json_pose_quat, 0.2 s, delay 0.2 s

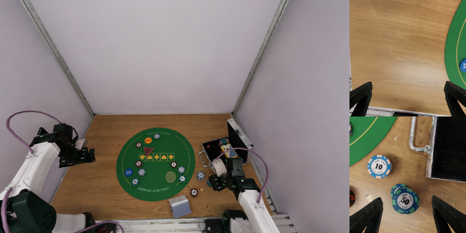R 202 -281 73, 45 18 -88, 37 -93 0, 59. L 267 384 159, 16 3 -99, 17 -99 0, 88. Camera -64 -50 817, 69 -3 -72, -3 -100 1
{"right": {"position": [0.202, -0.281, 0.073], "rotation": [0.045, -0.951, -0.184, -0.245], "gripper": 0.059}, "left": {"position": [0.267, 0.384, 0.159], "rotation": [0.006, -0.993, -0.086, -0.081], "gripper": 0.088}}

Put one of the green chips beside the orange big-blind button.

{"right": {"position": [0.200, -0.278, 0.066], "rotation": [0.051, -0.947, -0.195, -0.249], "gripper": 0.060}, "left": {"rotation": [0.006, -0.993, -0.086, -0.082]}}
